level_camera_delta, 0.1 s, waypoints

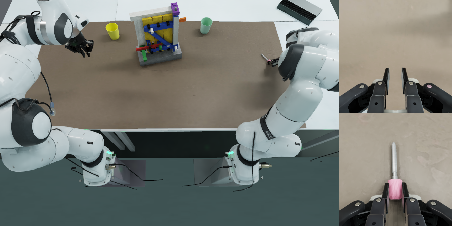R 642 1015 794, -26 82 51, 89 0 46, 20. L -426 799 674, -1 100 9, 100 0 8, 22. Camera 1034, 0 92 40, 100 0 0

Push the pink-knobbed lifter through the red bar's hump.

R500473500500500500480 L500500499501501500501
